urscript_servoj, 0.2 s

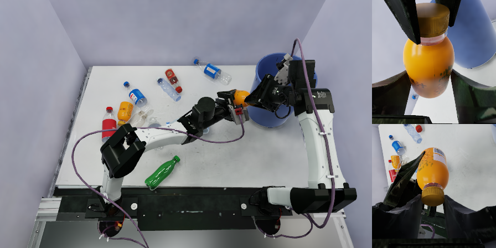R joints 2 75 91 -63 -23 27, 297 -219 312, 63 40 -66, -8 -82 -57, 35. L joints -57 112 80 34 3 48, 352 -186 256, 52 -86 2, -56 -36 -74, 63. Camera -174 15 951, 51 0 -86, -1 -100 0
servoj([0.0264, 1.3014, 1.5953, -1.0989, -0.3931, 0.4792]) # right
rq_move(156) # right
servoj([-1.0027, 1.9590, 1.3940, 0.5893, 0.0494, 0.8335]) # left
rq_move(79) # left

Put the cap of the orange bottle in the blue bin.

servoj([0.0949, 1.2934, 1.6590, -1.1403, -0.3593, -0.1235]) # right
rq_move(255) # right
servoj([-1.0002, 1.9572, 1.3924, 0.5916, 0.0570, 0.8336]) # left
rq_move(191) # left
